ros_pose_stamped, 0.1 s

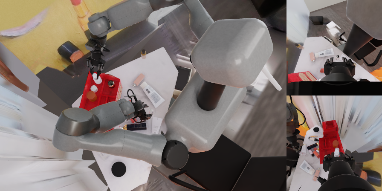R 521 88 265, -13 49 -86, 97 26 0, 29. L 190 53 157, -24 -43 -87, -87 50 0, 51. Camera 59 294 1422, 16 -22 -96, -81 -59 0
right_pose: {position: {x: 0.5206, y: 0.0880, z: 0.2648}, orientation: {x: -0.587, y: -0.766, z: -0.161, w: 0.207}}
right_gripper: {position: 0.0289}
left_pose: {position: {x: 0.1897, y: 0.0530, z: 0.1572}, orientation: {x: 0.484, y: -0.837, z: 0.129, w: 0.220}}
left_gripper: {position: 0.0505}

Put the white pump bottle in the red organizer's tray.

right_pose: {position: {x: 0.5197, y: 0.0886, z: 0.2505}, orientation: {x: -0.586, y: -0.767, z: -0.160, w: 0.208}}
right_gripper: {position: 0.0000}
left_pose: {position: {x: 0.1866, y: 0.0486, z: 0.1413}, orientation: {x: 0.484, y: -0.837, z: 0.129, w: 0.220}}
left_gripper: {position: 0.0503}
